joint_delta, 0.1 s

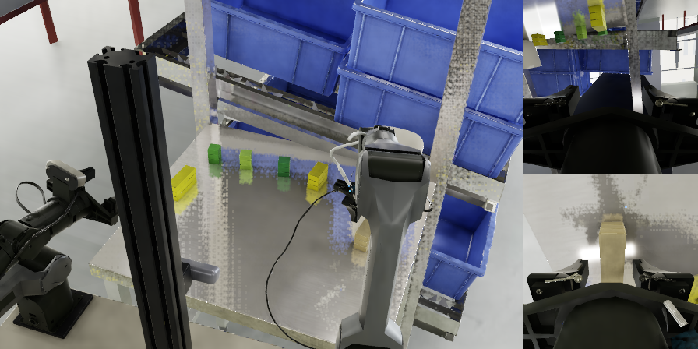R joints 11 101 -71 -7 53 28, 368 -235 50, 14 -3 -99, 20 98 -1, 54. L joints -10 1 0 -3 11 10, 183 264 153, 97 -17 -15, 19 97 13, 85. Camera -555 -334 887, 74 27 -62, 34 -94 -1

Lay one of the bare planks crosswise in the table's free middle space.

R501504503501496503496
